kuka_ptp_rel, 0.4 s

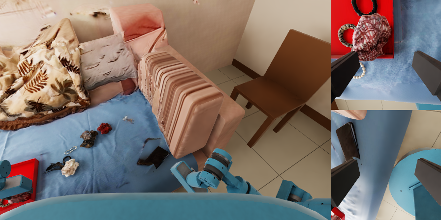R joints -76 87 38 -114 4 100 102, 310 -79 120, 32 18 -93, -68 -64 -36, 72. L joints -81 -85 71 -121 1 105 -3, 265 637 79, 10 18 -98, 36 -92 -13, 72. Torso joints 115. Base. Camera 60 -1 859, 68 -1 -74, -1 -100 1

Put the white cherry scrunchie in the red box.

L: PTP_REL {A1 -8.42, A2 -3.35, A3 16.94, A4 7.48, A5 12.02, A6 3.30, A7 1.61}
L: GRIP(72.0)
